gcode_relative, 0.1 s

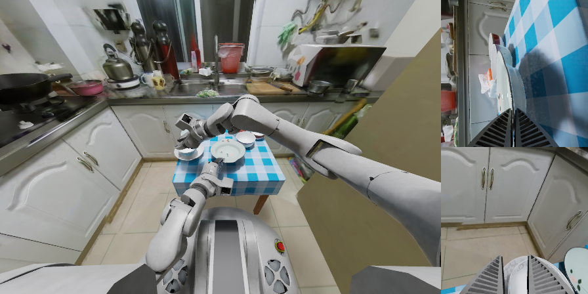R 507 238 130, 34 71 -62, 94 -23 25, 35. L 451 17 74, 89 -31 -34, -32 10 -94, 3. Base. Head 0 42. Camera 41 25 535, 74 0 -67, 1 -100 0

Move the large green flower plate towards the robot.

T1 G91 G1 X0.0 Y0.0 Z0.0 A0.0 B0.0 C0.0 S35.8
T2 G91 G1 X0.4 Y0.0 Z2.0 A0.0 B-0.2 C0.0 S0.0
